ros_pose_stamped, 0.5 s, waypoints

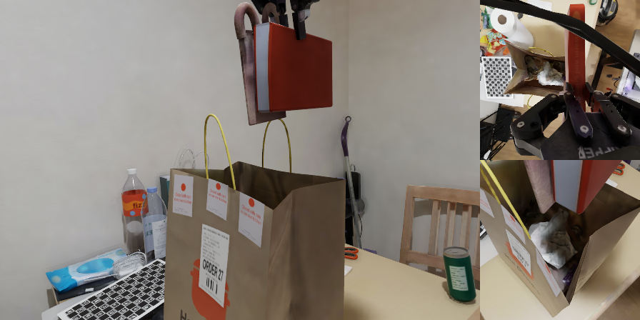R 522 97 603, 9 -24 -97, -97 -24 -3, 24. Camera 170 457 491, 80 -58 -15, -59 -80 -4
pose: {position: {x: 0.5216, y: 0.0973, z: 0.6032}, orientation: {x: 0.779, y: -0.614, z: 0.112, w: 0.068}}
gripper: {position: 0.0236}

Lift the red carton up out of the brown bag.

pose: {position: {x: 0.5011, y: 0.0772, z: 0.5218}, orientation: {x: 0.674, y: -0.728, z: 0.097, w: 0.086}}
gripper: {position: 0.0233}
